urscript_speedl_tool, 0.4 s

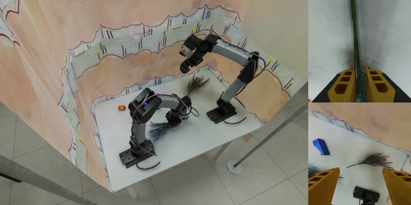R 211 741 840, -26 92 27, 71 0 70, 89. L 113 961 555, -1 100 3, 44 4 -90, 15. Camera 983, 0 80 60, 100 0 0

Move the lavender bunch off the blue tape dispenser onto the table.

speedl(in_tool([0.009, -0.101, 0.050, 0.07, -0.06, -0.13]), a=5) # right
rq_move(13) # right
speedl(in_tool([0.001, 0.000, 0.000, 0.00, 0.00, 0.00]), a=5) # left
rq_move(117) # left
